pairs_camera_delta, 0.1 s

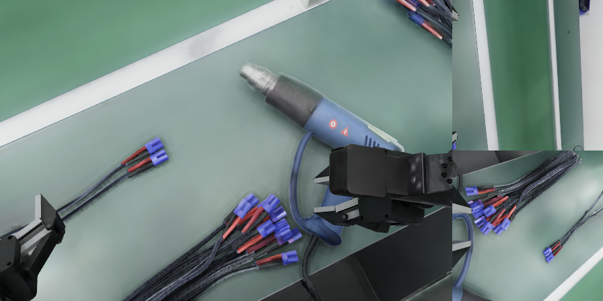R 129 56 703, -55 15 82, 4 -98 21, 31. L -258 66 625, -25 -61 75, 95 -31 7, 107. Camera 845, 0 -25 -97

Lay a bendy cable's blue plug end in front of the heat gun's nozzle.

R: position x=-10 y=+27 z=+11 rotation rx=-0.5 ry=+0.9 rz=-6.2 grip=-2
